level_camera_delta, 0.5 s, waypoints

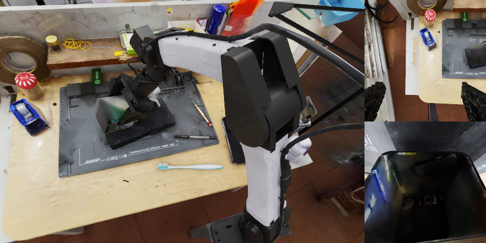R -117 477 293, -65 67 -36, 52 6 -85, 75. L -334 238 135, -15 87 47, 96 2 27, 94. Camera 565, 11 86 50, 99 -13 0

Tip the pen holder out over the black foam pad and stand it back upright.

R514481499471505531476 L500500500
